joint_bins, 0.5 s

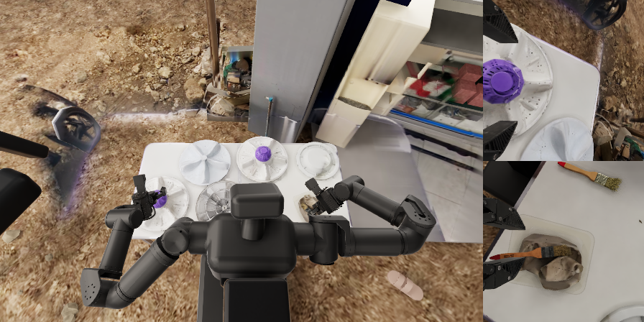R joints -29 -91 52 -133 -102 62 -28, 232 -341 127, 5 3 -100, 55 -84 1, 44. L joints 57 43 47 -134 81 46 28, 300 482 169, 62 17 -77, 26 -96 0, 108. Camera -171 41 1383, 48 0 -88, 3 -100 2

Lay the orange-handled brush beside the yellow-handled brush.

123 135 124 137 139 151 144 107 128 128 128 128 128 128 128 254
